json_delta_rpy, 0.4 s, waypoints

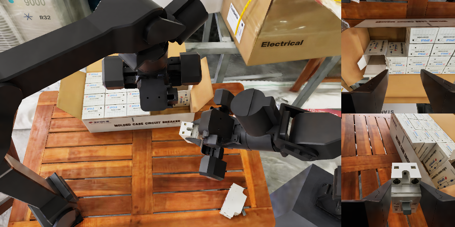R 151 14 100, 37 72 -58, 93 -28 23, 28. L 244 96 177, 35 1 -94, -2 100 0, 44. Camera -111 80 636, 51 -3 -86, -5 -100 1

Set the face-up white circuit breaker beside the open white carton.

{"right": {"position": {"x": -4.9, "y": 26.9, "z": -46.5}, "rotation": {"roll": 20.1, "pitch": 7.3, "yaw": -2.5}, "grip": 0.25}, "left": {"rotation": {"roll": 0.1, "pitch": 0.1, "yaw": 0.0}}}
